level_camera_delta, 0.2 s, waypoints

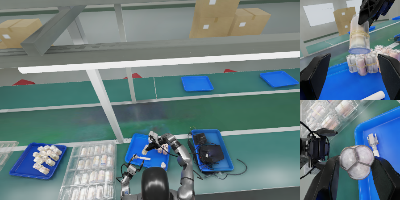R -42 935 390, -83 54 -17, 22 59 78, 35. L -97 964 333, 52 -17 84, 85 22 -48, 60. Camera 1116, -2 74 67, 100 3 0

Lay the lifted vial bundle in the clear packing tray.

R500497501500500501485 L509497499500503498499
